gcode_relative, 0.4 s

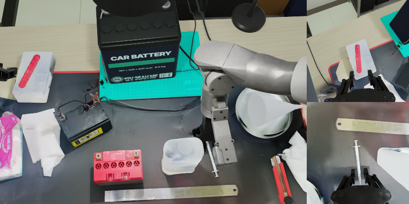R 328 -126 15, -36 -5 -93, -13 99 0, 21. L 495 369 145, 53 -21 -82, -33 -94 3, 33. Camera 121 22 823, 38 -1 -92, -2 -100 0

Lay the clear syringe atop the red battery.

T1 G91 G1 X-0.4 Y-0.1 Z-2.3 A-0.3 B0.1 C-0.1 S0.0
T2 G91 G1 X0.0 Y0.0 Z0.0 A0.0 B0.0 C0.0 S33.7
